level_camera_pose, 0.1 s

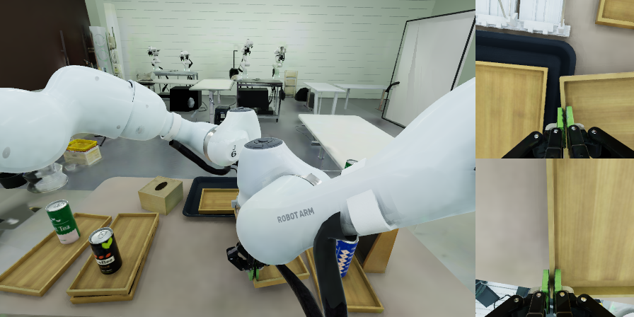R 49 489 356, 0 100 -1, 98 0 19, 6. L 85 487 616, 21 98 4, 19 0 -98, 6. Camera 558, 1 44 90, 100 -2 0
R512622339500600499598500519006 L521622404521598504519500402006

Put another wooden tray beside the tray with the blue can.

R512625336500600500600500504000 L530625399520598501504500400000
